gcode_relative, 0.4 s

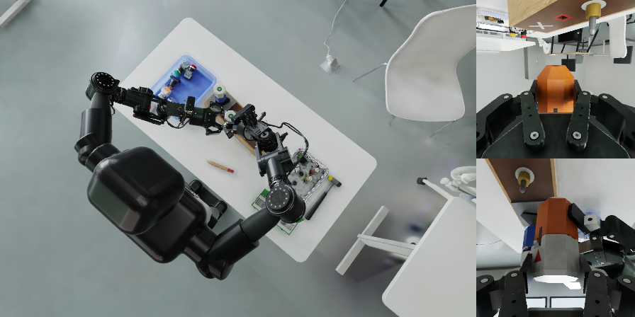R 399 46 243, 11 69 -71, -99 16 1, 49. L 396 52 187, 56 -79 -25, 81 58 -1, 49. Camera 143 -203 1316, 14 11 -98, 65 -76 0

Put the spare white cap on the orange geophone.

T1 G91 G1 X0.0 Y0.2 Z2.0 A0.5 B-0.1 C-6.5 S5.9
T2 G91 G1 X0.3 Y0.4 Z-0.3 A0.0 B0.0 C0.0 S5.7
